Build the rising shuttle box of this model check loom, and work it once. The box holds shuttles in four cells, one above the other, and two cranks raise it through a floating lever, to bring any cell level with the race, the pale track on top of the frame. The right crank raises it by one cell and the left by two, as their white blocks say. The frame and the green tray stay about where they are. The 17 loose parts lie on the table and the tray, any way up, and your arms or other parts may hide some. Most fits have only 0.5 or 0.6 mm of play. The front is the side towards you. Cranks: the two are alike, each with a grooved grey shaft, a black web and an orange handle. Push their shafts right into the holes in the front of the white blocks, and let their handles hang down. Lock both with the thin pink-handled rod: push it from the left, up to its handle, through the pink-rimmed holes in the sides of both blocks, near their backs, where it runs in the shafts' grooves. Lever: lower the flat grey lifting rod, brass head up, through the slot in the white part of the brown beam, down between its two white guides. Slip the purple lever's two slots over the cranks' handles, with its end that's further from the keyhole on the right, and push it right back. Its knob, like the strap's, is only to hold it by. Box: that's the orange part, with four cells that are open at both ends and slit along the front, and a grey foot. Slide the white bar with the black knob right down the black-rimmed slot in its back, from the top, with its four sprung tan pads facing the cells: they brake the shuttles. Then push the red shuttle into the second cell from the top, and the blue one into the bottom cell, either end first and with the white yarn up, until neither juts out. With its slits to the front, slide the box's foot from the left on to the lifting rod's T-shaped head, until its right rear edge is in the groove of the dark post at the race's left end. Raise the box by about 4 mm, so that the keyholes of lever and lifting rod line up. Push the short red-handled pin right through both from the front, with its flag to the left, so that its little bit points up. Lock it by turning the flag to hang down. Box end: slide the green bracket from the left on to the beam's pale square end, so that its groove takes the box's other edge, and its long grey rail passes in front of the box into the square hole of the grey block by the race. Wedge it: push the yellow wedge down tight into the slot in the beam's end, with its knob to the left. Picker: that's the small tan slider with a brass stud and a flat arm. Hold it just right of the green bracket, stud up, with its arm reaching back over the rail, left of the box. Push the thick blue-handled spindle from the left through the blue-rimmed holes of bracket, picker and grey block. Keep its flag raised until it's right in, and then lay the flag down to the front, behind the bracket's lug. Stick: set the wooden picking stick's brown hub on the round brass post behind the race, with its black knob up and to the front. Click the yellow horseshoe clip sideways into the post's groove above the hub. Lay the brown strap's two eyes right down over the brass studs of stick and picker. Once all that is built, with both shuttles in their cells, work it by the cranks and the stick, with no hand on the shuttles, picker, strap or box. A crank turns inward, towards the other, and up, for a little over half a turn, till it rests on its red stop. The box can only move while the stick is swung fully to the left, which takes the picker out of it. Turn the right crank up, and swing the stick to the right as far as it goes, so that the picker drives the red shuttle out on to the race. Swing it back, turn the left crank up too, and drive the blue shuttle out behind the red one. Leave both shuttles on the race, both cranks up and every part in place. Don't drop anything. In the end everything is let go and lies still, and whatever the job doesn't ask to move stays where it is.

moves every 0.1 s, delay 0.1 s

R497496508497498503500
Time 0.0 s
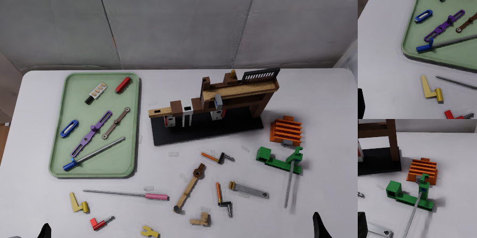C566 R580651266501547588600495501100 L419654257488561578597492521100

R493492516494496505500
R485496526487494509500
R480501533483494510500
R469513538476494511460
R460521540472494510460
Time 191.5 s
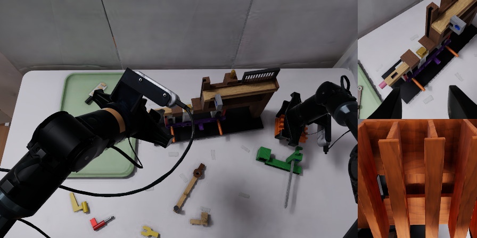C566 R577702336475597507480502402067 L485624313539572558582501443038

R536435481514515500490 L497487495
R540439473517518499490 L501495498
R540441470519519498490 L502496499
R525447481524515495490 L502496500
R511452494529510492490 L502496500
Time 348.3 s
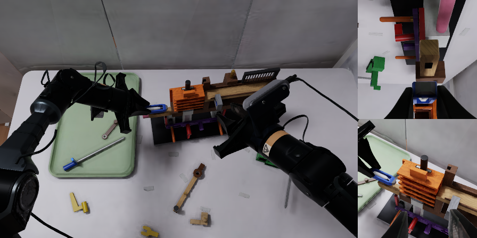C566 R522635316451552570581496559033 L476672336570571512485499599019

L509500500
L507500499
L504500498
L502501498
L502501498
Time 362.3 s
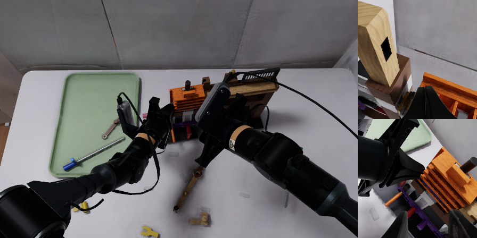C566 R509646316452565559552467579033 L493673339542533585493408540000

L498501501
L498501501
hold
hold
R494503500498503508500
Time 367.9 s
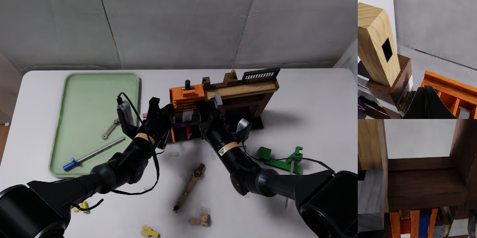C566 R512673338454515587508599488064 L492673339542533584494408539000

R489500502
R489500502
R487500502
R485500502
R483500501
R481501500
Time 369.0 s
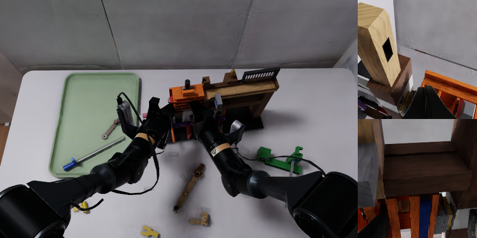C566 R508673338456514589506599487064 L492673339542533584494408539000

R479500499500497498500
R480501498501496498500
R481501497501496497500
R481501496501495497500
R481501496500495496500
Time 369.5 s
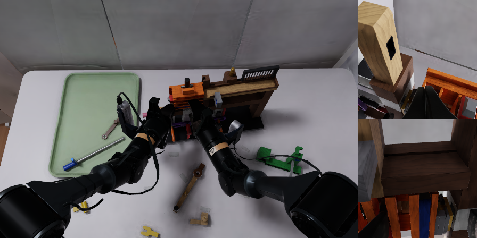C566 R507673338458514590504599487064 L492673339542533584494408539000

R481501497500495496500
R481501497501494496500
R481502496501494496500
R481501496501494496500
R481501496501494496500
R481501496501494496500
R481501496501494496500
R481502496501494496500
R481501496501494496500
R481501493501494496500
R481502491500494497500
R482502489500494497500
R483502487501494496500
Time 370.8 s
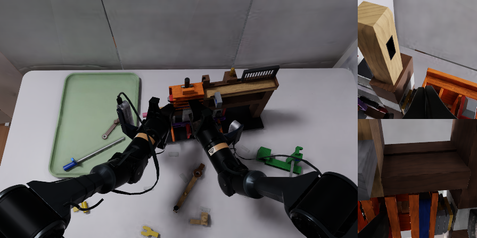C566 R507673338459514590504599486064 L492673339542533584494408539000

R482502488501494496500
R482501491500494497500
R485501493500495497500
R493501496500497498500
R496501496
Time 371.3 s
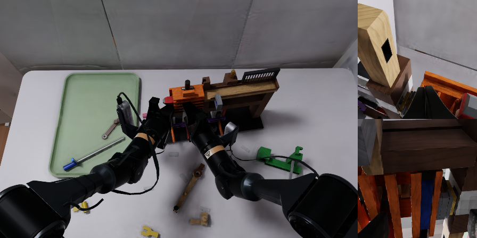C566 R503673336455514588506599487064 L492673339542533584494408539000

R496502496
R497502496
R497502497
R497502497
R497502497
R497502497
R497502497
R497502497
R498501497
R499501498
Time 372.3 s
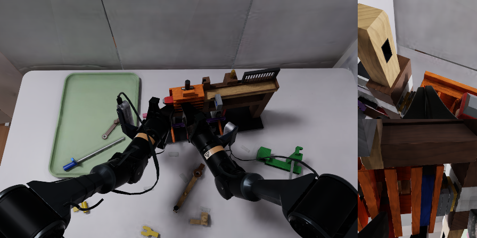C566 R503673335454514588507599487064 L492673339542533584494408539000

hold
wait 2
L493493494502503504500
L486486488503505509500
L488468486508510517500
L494454488512513523500
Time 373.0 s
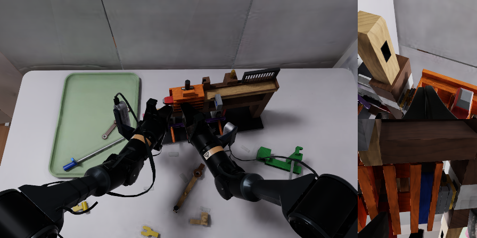C566 R502673335454515587507599487064 L490671337543534584500408538000

L497449488515516527500
L497448487515517529500
L496445485517517529500
L495447483517517530500
R493494492502501501500 L492450480517517530500
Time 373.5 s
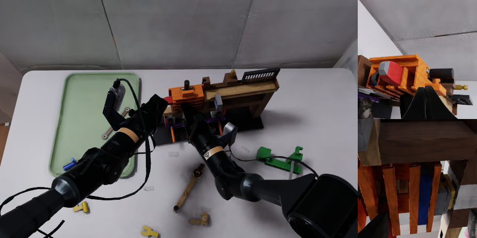C566 R502674335454515587508599487064 L488651331548536580540410516000

R487489483504503502500 L490451478517517529500
R475477489508506505467 L487452475517517529500
R469466500512510507467 L485453473518517529500
R479472507510509506482 L482455471518516529500
R492484506506506504500 L481457469518516529500
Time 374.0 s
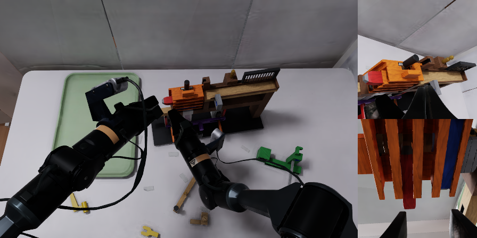C566 R493667330456506590504600495034 L484632321552539576573434483000

R501495505502504502500 L481463470516514526500
R503498505501503501500 L481468472515513524500
R503497505 L487479482510508515500
R503497505 L493488490505504508500
R503497505 L497494496502501502500
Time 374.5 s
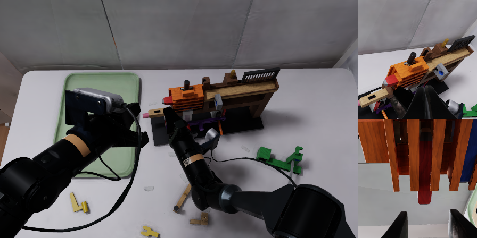C566 R491665331459503591503600498033 L478620311553542574584464459000

R503497505 L499495498
R503497505 L499494498
R503497505 L499494498
R502497504 L499494498
R502498502 L499494498
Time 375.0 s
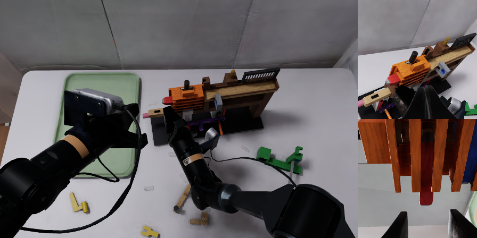C566 R491665331459503591502600498033 L478620311553542574585466459000

L499494499
L499494499
L499494498
L500494498
L500494498
R499501506 L499494498
R497501511500501500500 L499494499
R496501514499502500500 L499494499
R494501514 L499494498
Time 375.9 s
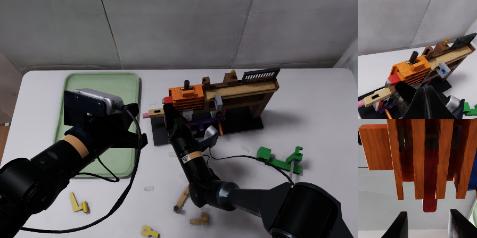C566 R491664333461501592501600499033 L478620311553542574585466459000

R494503513498501498500 L500494498
R494504513 L500494498
R496504509 L499494499
R498503505 L499494499
R499503502 L499494498
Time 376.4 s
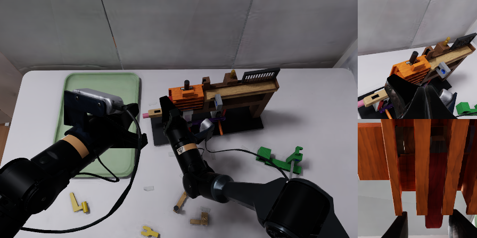C566 R489664338462502593502600499033 L478620311553542574585466459000

R499503501 L500494498
R499503501 L500494498
R499503501 L499494499
R499502501 L499494499
L499494498
L500494498
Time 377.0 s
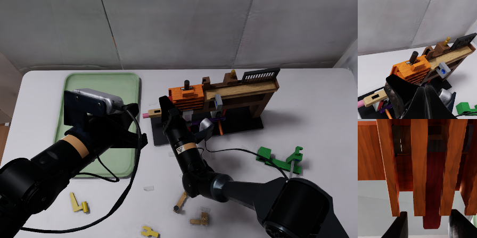C566 R488665338462503592502600498033 L478620311553542574585466459000

L499494498
L499494498
L499494498
L500494498
L500494498
R501500500 L499494499
R502500501 L499494499
R502500501500501500495 L499494498
R501500500500500500495 L500494498
R500500499500500500491 L500495498
